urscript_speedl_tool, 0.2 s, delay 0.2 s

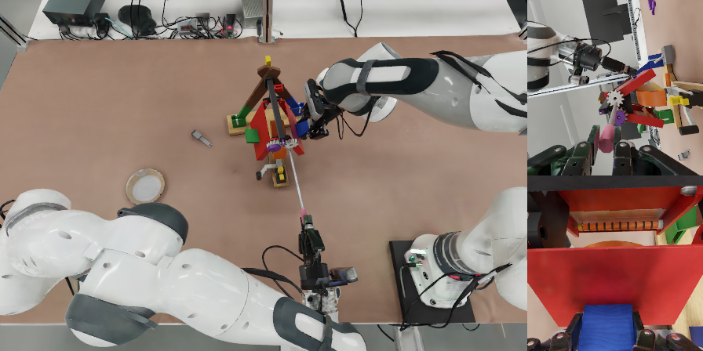R 122 772 454, -49 87 -7, -19 -2 98, 51. L 107 713 136, -10 -4 99, -17 98 3, 16. Camera 934, -1 94 35, 100 1 0

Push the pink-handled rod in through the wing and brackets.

speedl(in_tool([0.001, 0.001, 0.002, 0.00, 0.00, 0.00]), a=5) # right
rq_move(223) # right
speedl(in_tool([0.000, 0.000, 0.000, 0.00, 0.00, 0.00]), a=5) # left
rq_move(255) # left
